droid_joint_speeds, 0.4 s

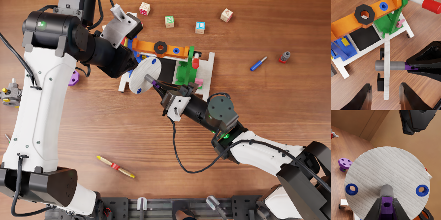R joints 37 91 31 59 -17 -35, 315 55 214, 58 82 -2, 68 -47 57, 11. L joints -10 98 110 -83 26 26, 344 122 290, 22 -49 -84, -67 -70 24, 29. Camera 37 35 886, 30 0 -95, -1 -100 -1

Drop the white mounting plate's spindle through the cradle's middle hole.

[0.00, 0.00, 0.00, 0.00, 0.00, 0.00, 1.00, -0.02, -0.01, -0.09, 0.08, -0.01, -0.04, 0.68]
